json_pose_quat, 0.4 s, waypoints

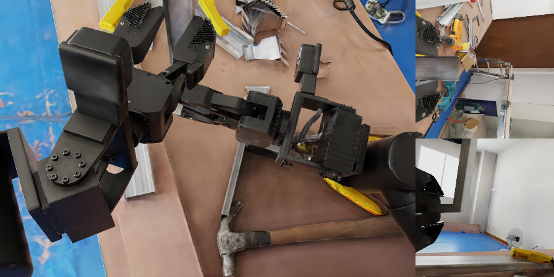R 463 15 145, 57 82 2, 14 -8 -99, 10. L 484 -15 272, 81 -57 -17, -57 -82 0, 36. Camera 150 48 678, 39 -12 -91, -29 -96 0
{"right": {"position": [0.463, 0.015, 0.145], "rotation": [0.662, -0.683, 0.153, -0.266], "gripper": 0.010}, "left": {"position": [0.484, -0.015, 0.272], "rotation": [0.194, 0.729, -0.231, 0.614], "gripper": 0.036}}

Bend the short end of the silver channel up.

{"right": {"position": [0.472, 0.010, 0.146], "rotation": [0.667, -0.680, 0.174, -0.251], "gripper": 0.000}, "left": {"gripper": 0.000}}
